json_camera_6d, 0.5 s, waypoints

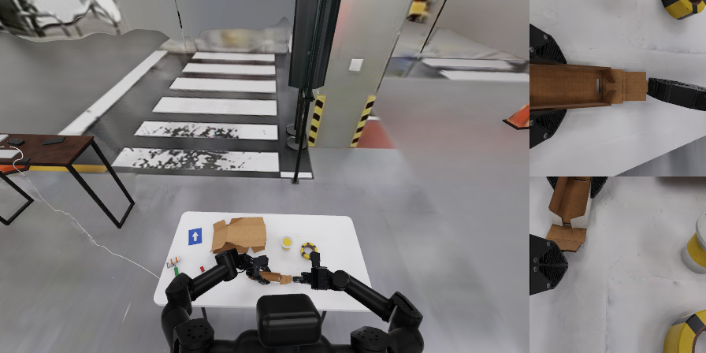R 165 571 1222, -45 41 80, 89 31 34, 0. L 19 567 1242, 61 60 52, -11 71 -70, 50. Camera 1299, 2 -70 -71
{"right": {"position": [0.165, 0.571, 1.222], "rotation": [0.112, -0.858, 0.501, 0.887, 0.314, 0.339], "gripper": 0.000}, "left": {"position": [0.019, 0.567, 1.242], "rotation": [0.788, -0.365, -0.495, -0.110, 0.708, -0.697], "gripper": 0.050}}

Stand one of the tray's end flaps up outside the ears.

{"right": {"position": [0.127, 0.554, 1.208], "rotation": [0.109, -0.857, 0.503, 0.857, 0.337, 0.389], "gripper": 0.014}, "left": {"position": [0.018, 0.569, 1.242], "rotation": [0.790, -0.366, -0.492, -0.109, 0.705, -0.700], "gripper": 0.042}}
